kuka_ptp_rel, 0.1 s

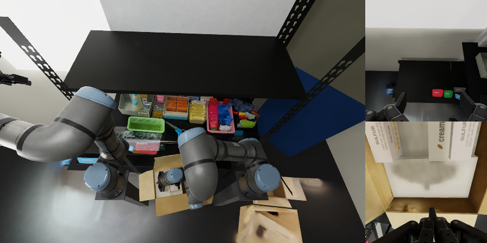R joints 13 -143 -127 22 84 184, 42 160 -179, 2 40 -92, -99 -11 -7, 0. L joints -17 -81 -91 -89 63 71, 377 765 414, 48 0 -88, 0 -100 0, 88. Camera -174 17 1015, 51 -2 -86, 0 -100 2

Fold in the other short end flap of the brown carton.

R: PTP_REL {A1 1.79, A2 0.89, A3 2.16, A4 -5.35, A5 -2.45, A6 1.92}
